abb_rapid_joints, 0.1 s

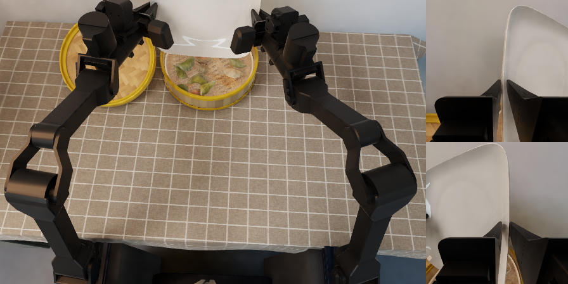R joints 18 117 80 34 -6 10, 574 -88 204, 91 42 -5, 40 -90 -19, 8. L joints -9 113 82 28 18 -9, 580 158 212, 89 -45 -5, -43 -89 16, 7. Camera 3 7 801, 38 0 -93, 2 -100 1
T_ROB_R: MoveAbsJ [18.4,117.1,80.1,34.1,-6.1,10.3], vmax, fine, tool0;
T_ROB_R: g_MoveTo 7.7;
T_ROB_L: MoveAbsJ [-8.6,112.9,81.8,27.9,18.0,-8.6], vmax, fine, tool0;
T_ROB_L: g_MoveTo 7.0;

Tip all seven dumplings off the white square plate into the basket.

T_ROB_R: MoveAbsJ [18.5,114.5,82.8,20.1,-6.5,13.9], vmax, fine, tool0;
T_ROB_R: g_MoveTo 0.0;
T_ROB_L: MoveAbsJ [-8.8,111.1,86.1,12.3,17.9,-10.0], vmax, fine, tool0;
T_ROB_L: g_MoveTo 0.0;
